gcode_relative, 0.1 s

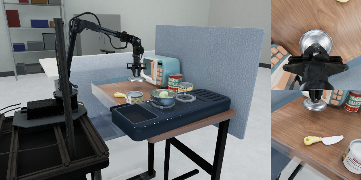R 351 48 76, 3 1 -100, -85 53 -2, 16. Camera -82 -849 331, 41 86 -32, 90 -43 0

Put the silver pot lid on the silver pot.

G91 G1 X-0.5 Y-6.7 Z1.7 A0.3 B-0.3 C-1.2 S0.0
